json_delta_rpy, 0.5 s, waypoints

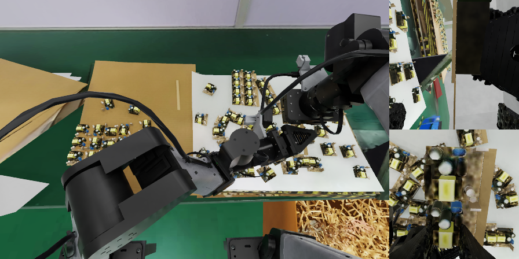R 291 -265 136, 29 -3 -96, -8 -100 1, 23. L 242 -286 111, 26 -97 4, -16 -1 99, 77. Camera 45 -18 523, 49 -2 -87, -3 -100 1

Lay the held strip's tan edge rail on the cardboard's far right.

{"right": {"position": {"x": 0.0, "y": 0.5, "z": 0.0}, "rotation": {"roll": 0.1, "pitch": 0.0, "yaw": 0.0}, "grip": 0.00}, "left": {"position": {"x": 0.8, "y": 0.1, "z": -0.4}, "rotation": {"roll": 0.1, "pitch": 0.1, "yaw": 0.3}, "grip": 0.38}}
